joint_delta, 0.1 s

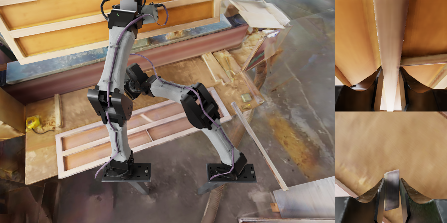R joints 49 137 110 -15 -8 -5, 384 252 66, 38 65 -66, 86 -52 -2, 23. L joints -10 112 134 -51 -26 77, 517 248 412, 85 30 -44, -42 -13 -90, 24. Camera -157 48 856, 48 0 -88, 1 -100 0

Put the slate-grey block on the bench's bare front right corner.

R460424405560485485477 L500500500500500500476
